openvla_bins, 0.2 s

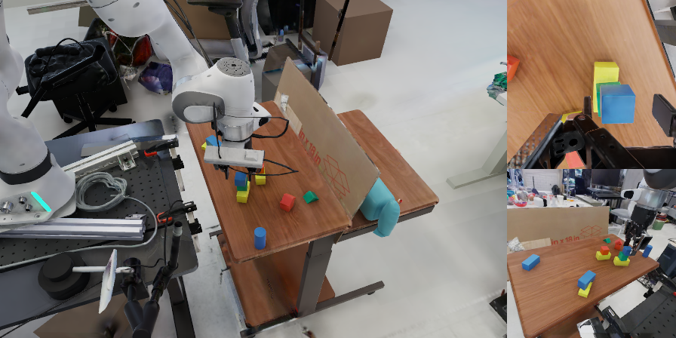R -41 20 1004, 0 67 74, -99 -9 8, 60. Camera 837, -1 -68 -73

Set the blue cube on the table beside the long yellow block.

128 127 128 128 128 128 171
